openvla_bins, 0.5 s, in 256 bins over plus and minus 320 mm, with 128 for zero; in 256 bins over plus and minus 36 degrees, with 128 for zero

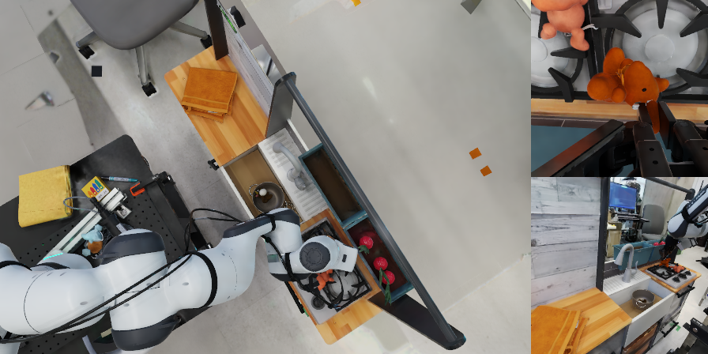R 214 226 1191, 28 12 95, -46 -85 24, 13. Camera 1308, 1 -11 -99

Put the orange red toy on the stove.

128 128 128 128 128 129 102
